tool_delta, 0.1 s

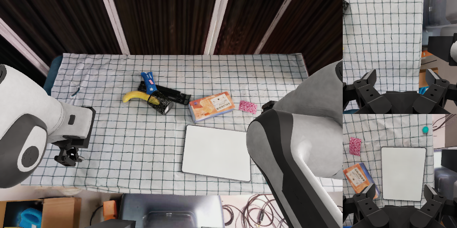R 263 554 176, -1 100 6, -13 6 -99, 85. L -262 544 147, 1 100 0, -5 0 -100, 85. Camera 857, -1 92 40, 100 1 0

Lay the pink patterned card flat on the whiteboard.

R526415562494502504500
